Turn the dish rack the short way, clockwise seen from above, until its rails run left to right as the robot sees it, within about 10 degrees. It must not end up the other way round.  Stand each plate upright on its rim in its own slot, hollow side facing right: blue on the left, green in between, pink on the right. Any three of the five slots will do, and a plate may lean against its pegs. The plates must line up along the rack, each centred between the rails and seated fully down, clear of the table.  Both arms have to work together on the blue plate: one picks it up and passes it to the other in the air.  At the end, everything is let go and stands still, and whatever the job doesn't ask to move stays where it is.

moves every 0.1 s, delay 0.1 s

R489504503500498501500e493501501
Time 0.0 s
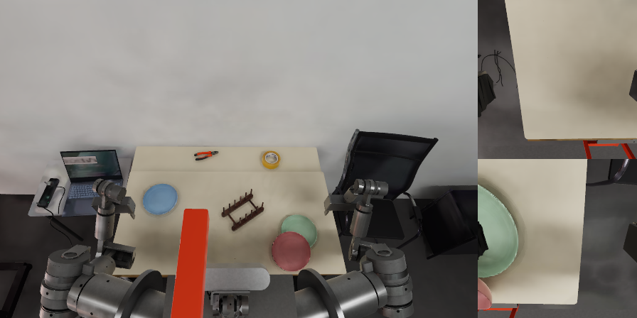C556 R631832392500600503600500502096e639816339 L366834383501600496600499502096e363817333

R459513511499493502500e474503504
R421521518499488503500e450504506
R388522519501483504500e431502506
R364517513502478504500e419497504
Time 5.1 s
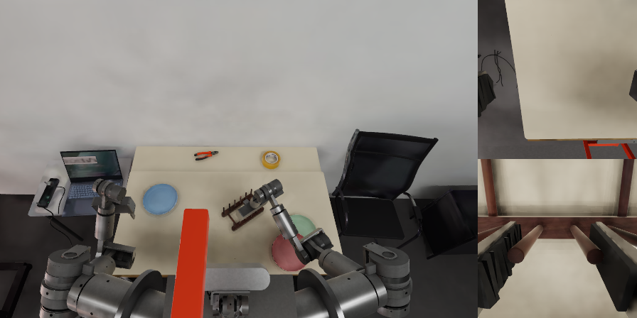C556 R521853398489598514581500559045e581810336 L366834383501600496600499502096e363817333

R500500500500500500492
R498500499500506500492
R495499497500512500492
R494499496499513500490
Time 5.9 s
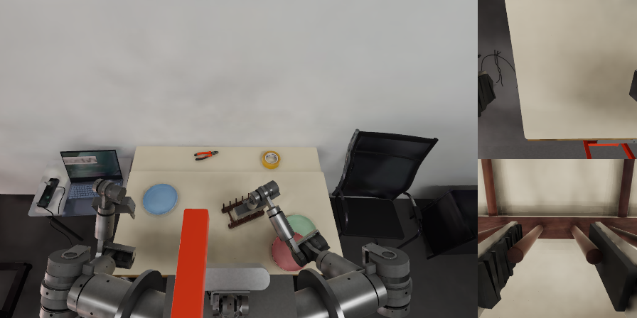C556 R519853397493599515592500540045e576809333 L366834383501600496600499502096e363817333

R496500498500508500490
R496500499500508500490
R496500499500508500490e499498504
R497500499500507500490e501498505
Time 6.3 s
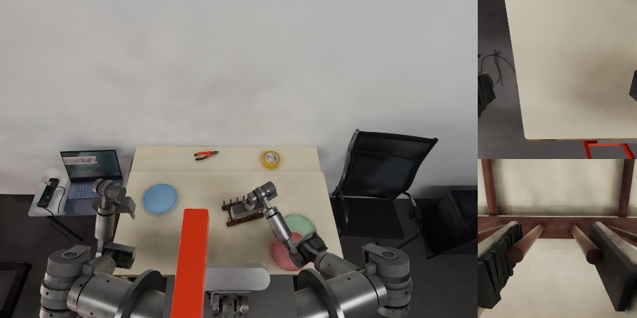C556 R518853397495599516596500528045e574808332 L366834383501600496600499502096e363817333

R499500500500505500490
R498500499500505500490
R497500500500505500490
R497500500500505500490
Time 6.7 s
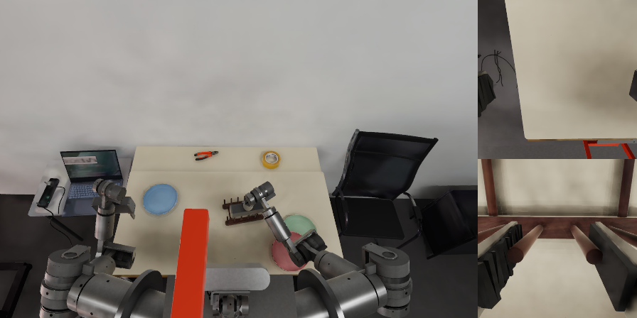C556 R517853396497598517598500519045e573807332 L366834383501600496600499502096e363817333

R498500500500506500490
R498500499499505500490
Re503499506
R498500500500503500490e504499507
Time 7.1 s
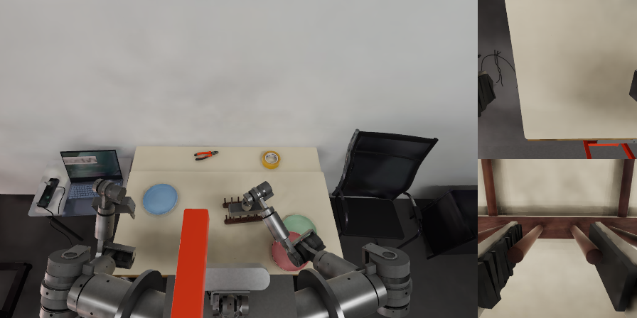C556 R516853396498599517599500512045e572806332 L366834383501600496600499502096e363817333

R499500501501505500490
R498500500500505500490
R497500500500505500490
R497500500500506500490
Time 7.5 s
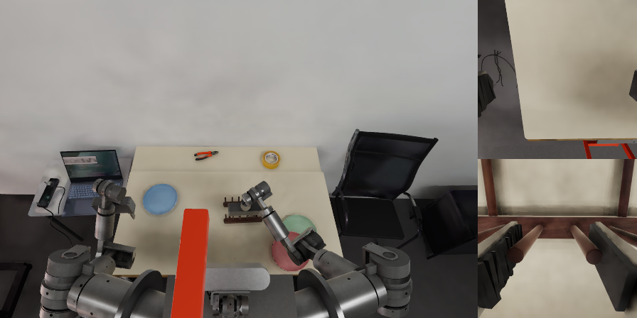C556 R515853396499599517600500505045e572806334 L366834383501600496600499502096e363817333

R499500500500503500490
Re503500505
Re504500505
hold
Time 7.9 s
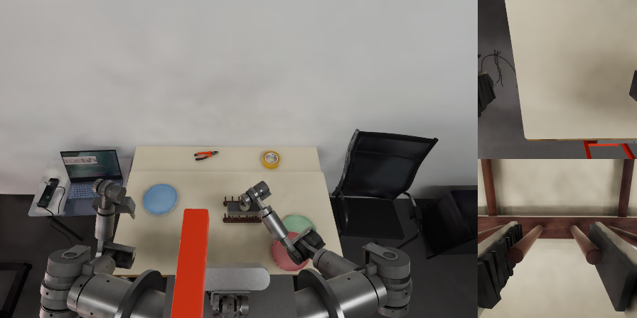C556 R515852396500598517600500502045e572805334 L366834383501600496600499502096e363817333

hold
hold
hold
hold
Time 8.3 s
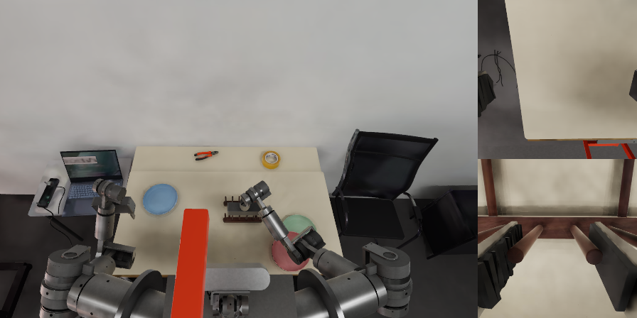C556 R515852396500598517600500502045e572805334 L366834383501600496600499502096e363817333

R500500499500500500522
R500500499500500500522
R500494498500500500507
R500488498
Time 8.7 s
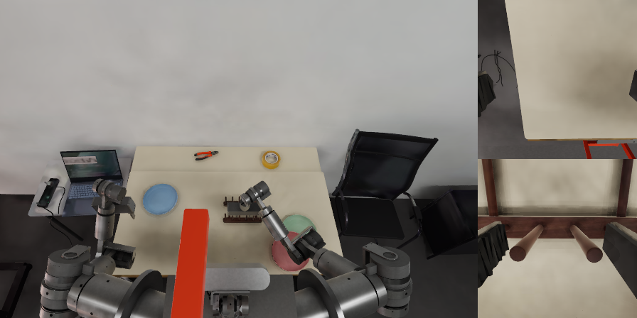C556 R515852396500599517600500502066e572805334 L366834383501600496600499502096e363817333

R500492499
R500492499
R500488498e503497509
R499492499e504498509
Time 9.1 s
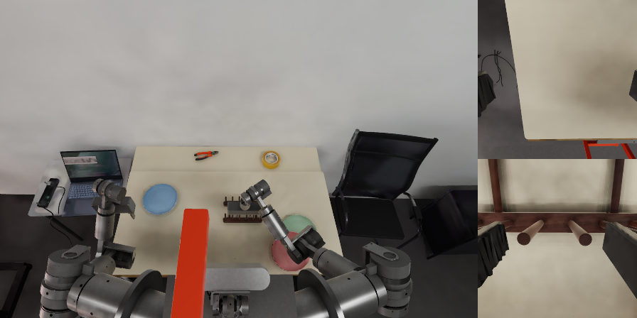C556 R515848395500599517600500501066e572804335 L366834383501600496600499502096e363817333

R500492500
R500488497
R500492498
R500492499
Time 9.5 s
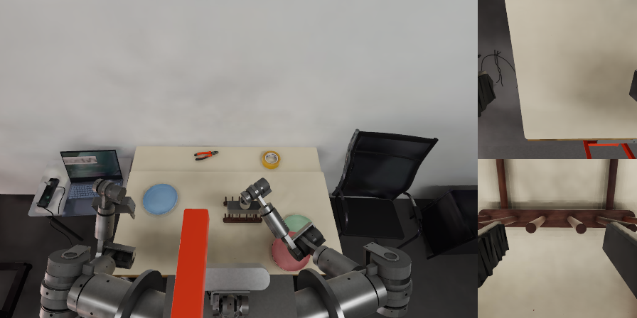C556 R515844394500599517600500502066e572803337 L366834383501600496600499502096e363817333

R500487498
R499491499
R499498500e503499506
Re504499506
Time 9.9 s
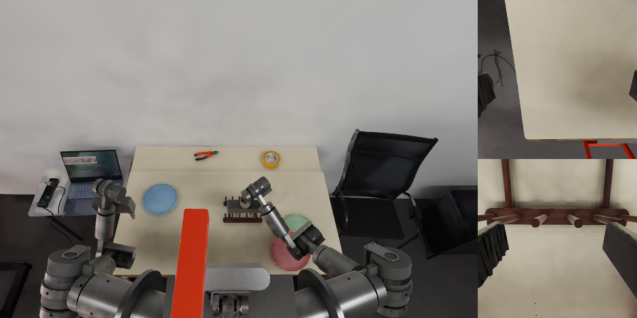C556 R515840394500599517600500502066e571803338 L366834383501600496600499502096e363817333

hold
hold
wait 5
L501503505500500498500e499499501
L504511519500499494500e498498504
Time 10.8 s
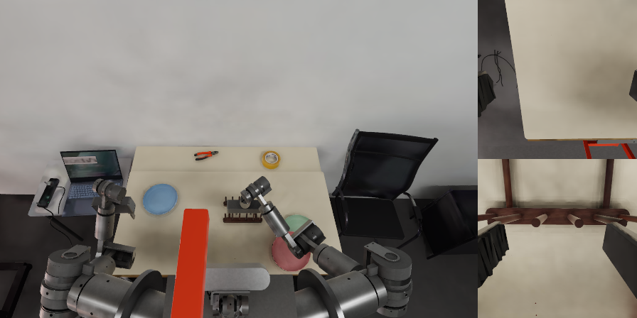C556 R515840394500598517600500502066e572802340 L366834383502600496600498502096e363817334

L506520535501497488500e496496507
L508525545502496483500e494495509
L510528551502494480500e493494510
L510528551503492479500e493494510
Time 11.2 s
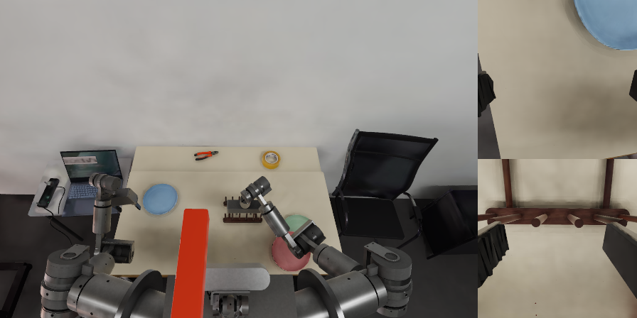C556 R515840394500598517600500502066e572802340 L370843400523597500597477507096e361816336

L509522545504491480500e494495509
L507517535503492483500e495495507
L503509522502495490500e497497505
L500503507500498497500e499498502
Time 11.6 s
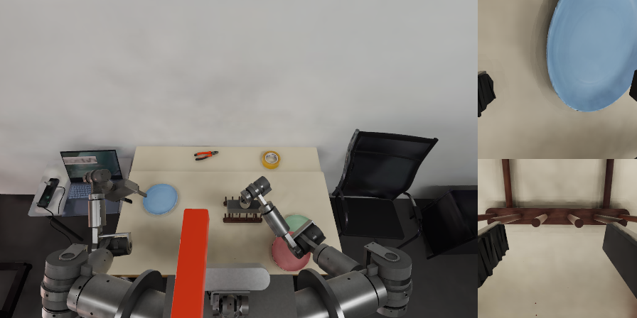C556 R515840394500598517600500502066e572802340 L373852418547588509586452516096e359814339

hold
hold
hold
hold
L502506500500500500460
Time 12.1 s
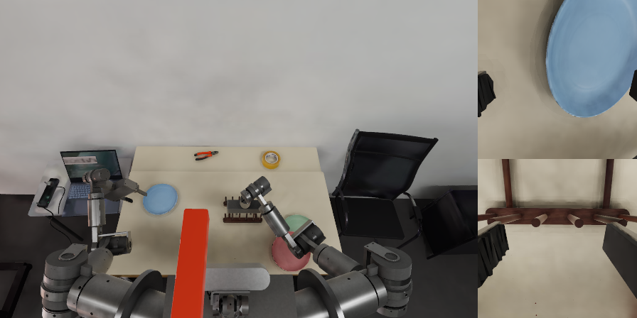C556 R515840394500598517600500502066e572802340 L373853419549587509585450517096e359813340

L503511500500500500460
L502511500500500500460
L502510500500500500465
L501510499500500500484
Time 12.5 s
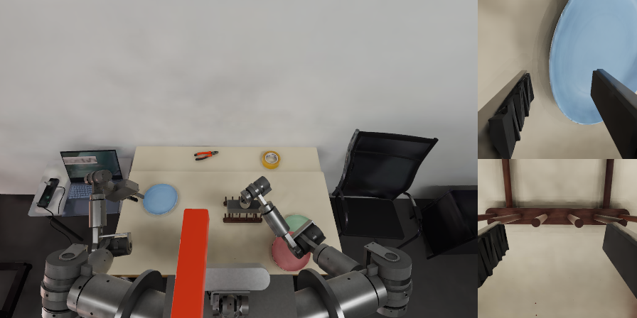C556 R515840394500598517600500502066e572802340 L374857419549587510585450517035e359814339

L501509499500500500495
L501508500
L500505500
L501504500
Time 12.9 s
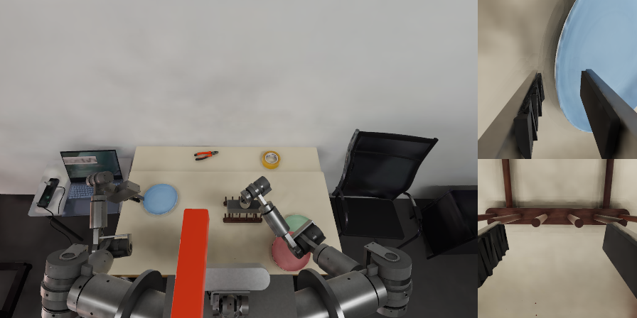C556 R515840394500598517600500502066e572802340 L374860419549587510585450517026e359815338

L503505500
L503506500
L502505500
L502504500
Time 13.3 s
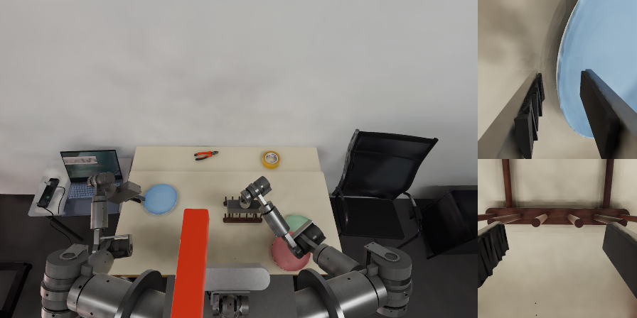C556 R515840394500598517600500502066e572802340 L375862419549587510585450517025e360815337

L502504500
L502503500
L502503500
L502503500
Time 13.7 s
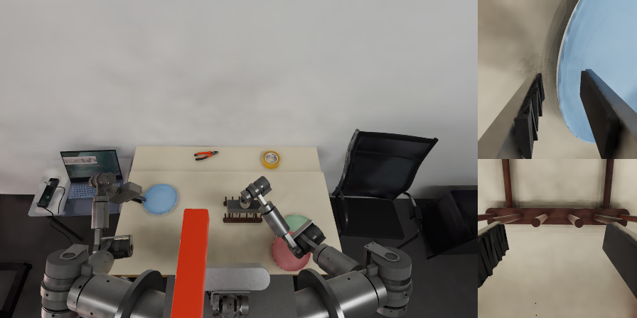C556 R515840394500598517600500502066e572802340 L376864419549587510585450517025e360815337

L501503500
L501503500
L501502499
L501502499
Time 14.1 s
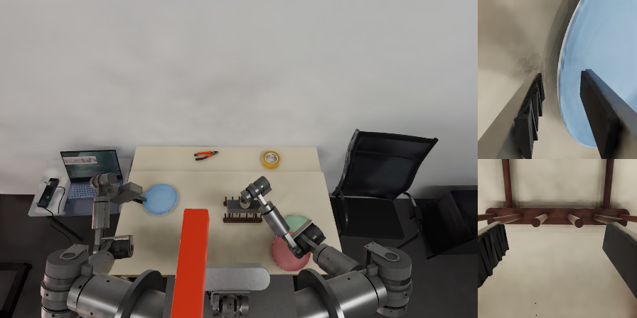C556 R515840394500598517600500502066e572802340 L376865419549587510585450517025e360816337

L502502500
L502502500
L501502500
L501502500
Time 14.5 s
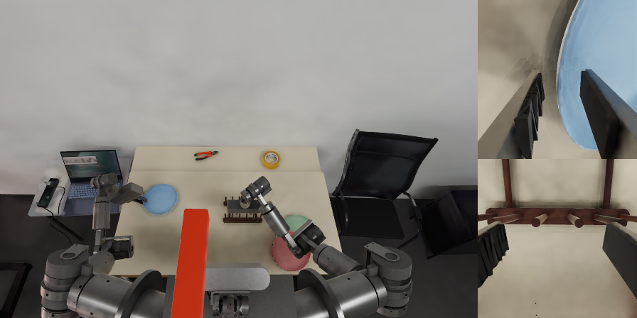C556 R515840394500598517600500502066e572802340 L377865419549587510585450517025e361816337

L501502500
L501503500
L501503500
L501502500
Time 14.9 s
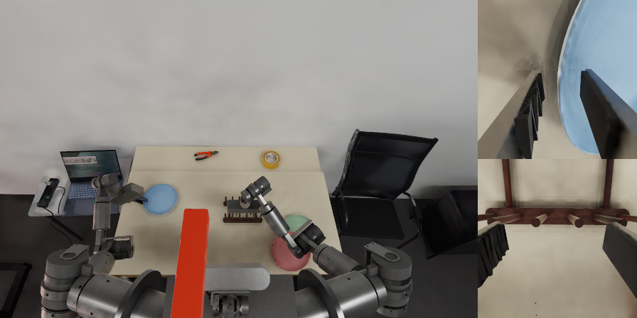C556 R515840394500598517600500502066e572802340 L377866420549587510585450517025e361816337

hold
hold
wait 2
L501500500500500500475
L501500500500501500475
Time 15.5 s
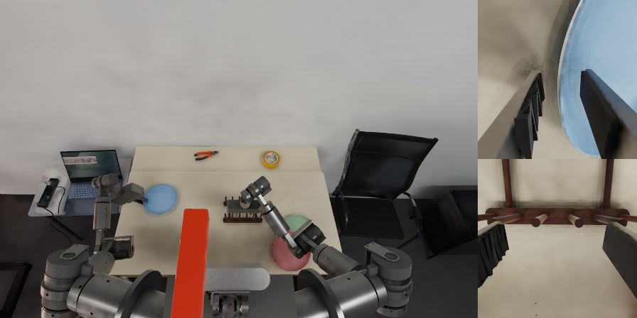C556 R515840394500598517600500502066e572802340 L377867420549587510585450517014e361816337

hold
hold
L500494500
L500488500
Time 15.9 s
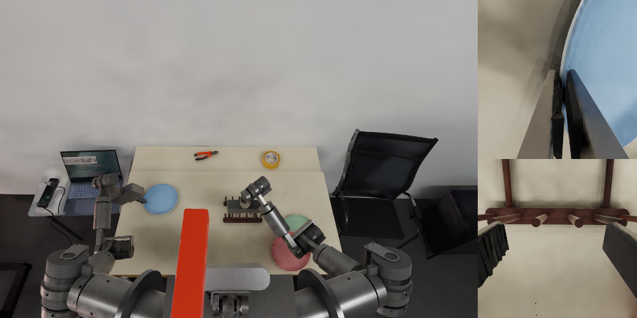C556 R515840394500598517600500502066e572802340 L378866419549587509585450516003e361816337

L500492501
L500492501
L500487500
L500492500
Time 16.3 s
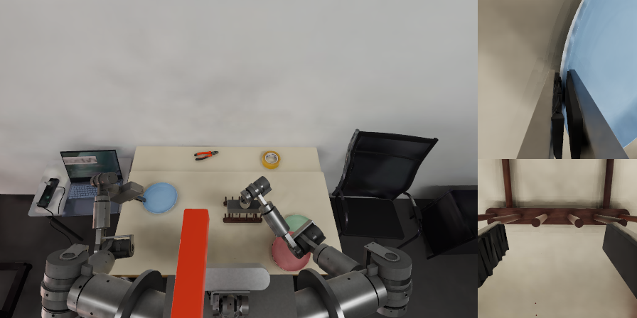C556 R515840394500598517600500502066e572802340 L378862419549587509585450516003e361815338

L500498501
hold
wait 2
L513499499497501500497e507498506
L544494496491506500497e525490520
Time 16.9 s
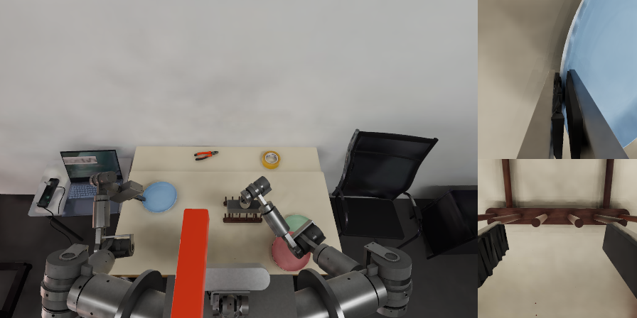C556 R515840394500598517600500502066e572802340 L379861419549587508585450517003e363814340

L576483494485512503497e546479537
L593465491481515508497e562464549
L592444489482517514497e572449552
L576428489485517522497e573436547
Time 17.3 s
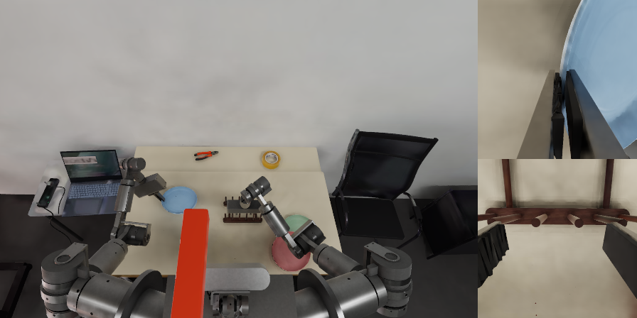C556 R515840394500598517600500502066e572802340 L411850415539589477592463512003e383802355

L557416490490514528498e570428539
L537415492496510528498e560431525
L523427495501506523498e545443514
L511454497502502515498e526465506
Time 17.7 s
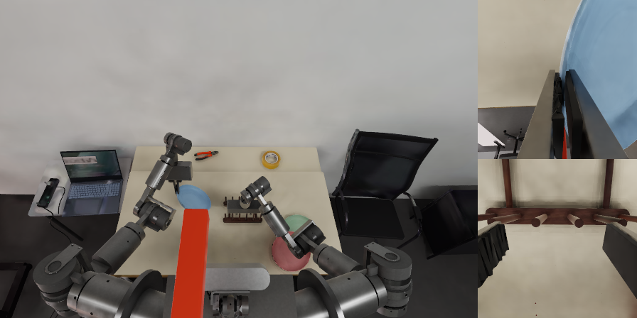C556 R515840394500598517600500502066e572802340 L432816411497592460600502498003e409776370

L504483500501501505498e509486502
L501497501
hold
hold
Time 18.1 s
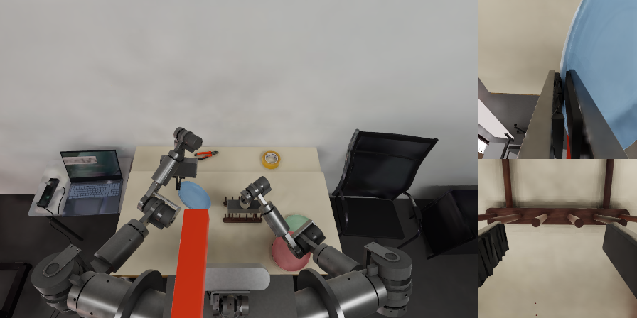C556 R515840394500598517600500502066e572802340 L434808411488592462599511496003e415768372

hold
R499499500500499500500e500499500
R493497500500494501500e499499500
R486495500501489503500e498499500
R480492500502484504500e498499500
R475490500503480505500e497498500
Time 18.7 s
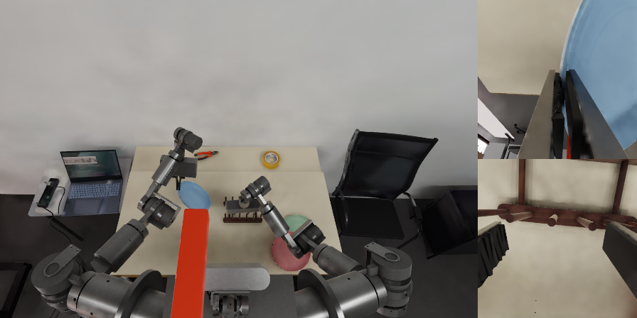C556 R510839394495598518599503514066e572802340 L434808411488592462599511496003e415768372

R470487499505477506500e497498499
R467484497506474506500e496498499
R464481496507472507500e495497500
R463479495508471507500e495497500
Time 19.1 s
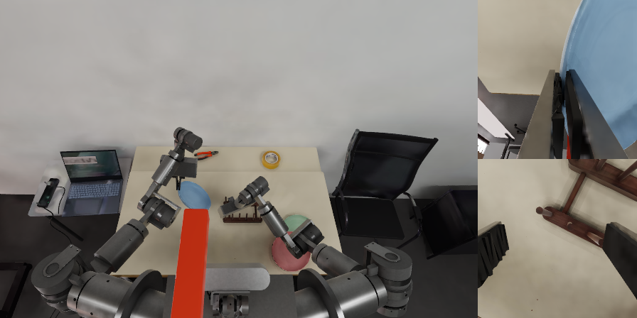C556 R496832393478595520586509551066e570801339 L434808411488592462599511496003e415768372

R463477494510471507500e495496500
R464475493511472507500e495497499
R465474492512473507500e495496499
R467473491512475507500e495497499
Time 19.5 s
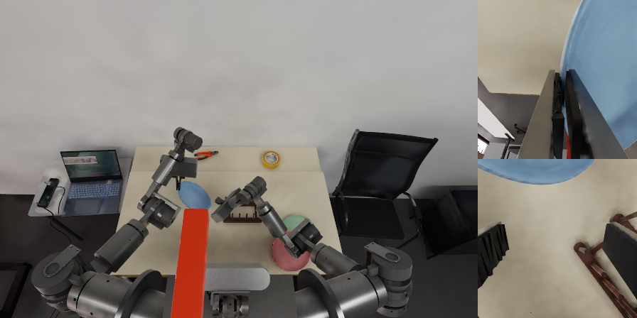C556 R480822390458588520554506584066e568800339 L434808411488592462599511496003e415768372

R471474491512477506500e496497500
R474476491512479506500e497498500
R478479492511483506500e497498499
R482482493509487505500e497498499
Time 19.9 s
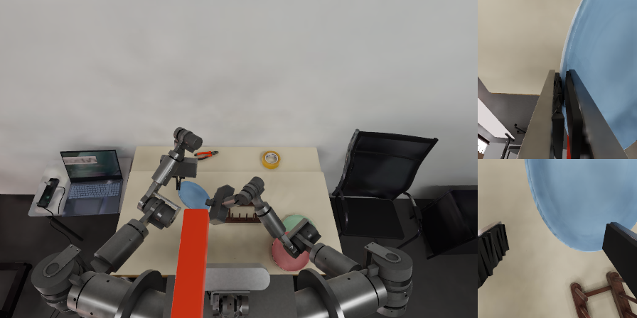C556 R467811386442579519522493597066e566799339 L434808411488592462599511496003e415768372

R488487494506490503500e497498500
R494492497503494501500e498498500
R498497499e499499500
hold
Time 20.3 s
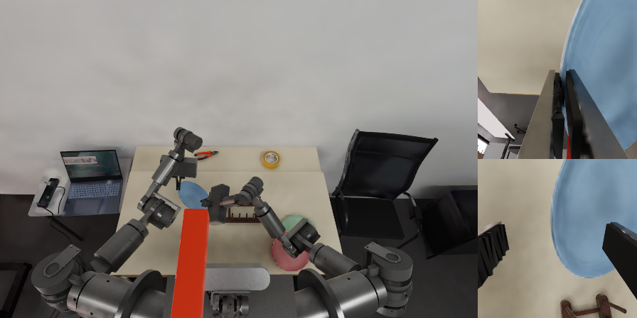C556 R463806384437576517511486599066e566798339 L434808411488592462599511496003e415768372

hold
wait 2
R497503500500500500470
R494506501500500501470
R495506500500499500491
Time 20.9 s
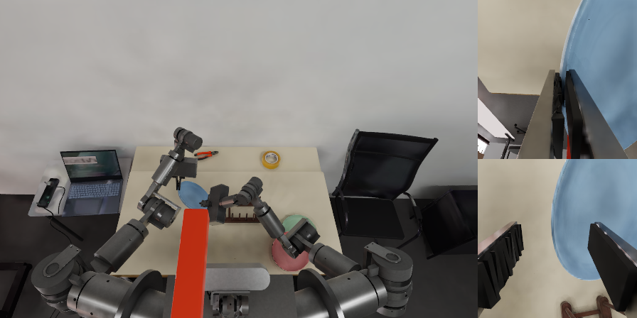C556 R462807384437575517511486598042e565798339 L434808411488592462599511496003e415768372

R496506499e505499508
R495505500e506499510
R496505502500500500500
R496504500
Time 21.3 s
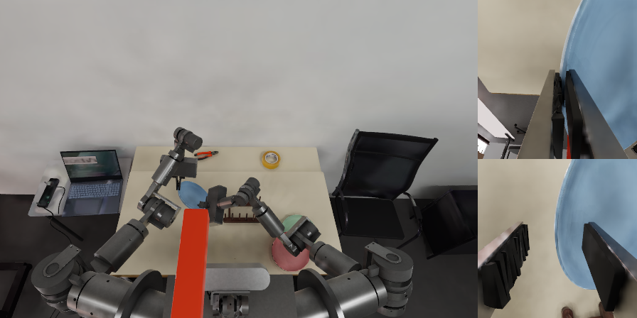C556 R460809384437576516510486599037e567798341 L434808411488592462599511496003e415768372

R497504500
R497504501e505499507
R497503501e506499508
R499503501
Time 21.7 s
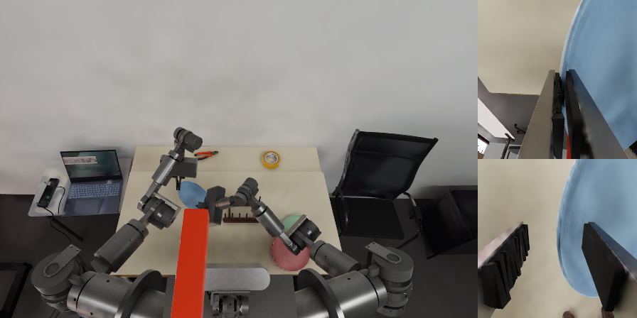C556 R458811384436575516509487599037e567797342 L434808411488592462599511496003e415768372

R498503500
R498503501
R499502501
R499502500e504499507
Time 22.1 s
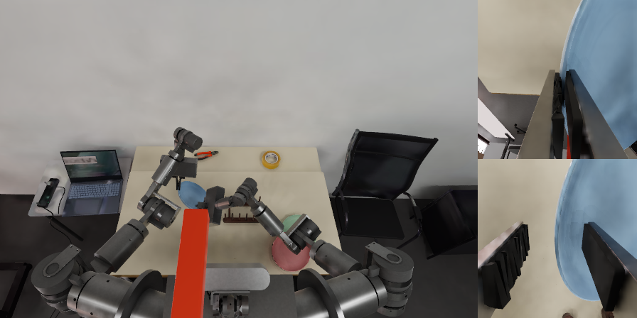C556 R458812384437576516510487599037e568797343 L434808411488592462599511496003e415768372

R498502500e505498508
R499502502
R499501501
R499501500
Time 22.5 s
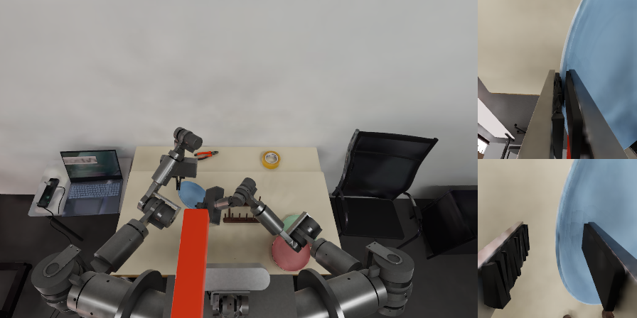C556 R457813384437576516509487599037e568797344 L434808411488592462599511496003e415768372

R498502500
R498502501
R499502501
R499502500e504499505
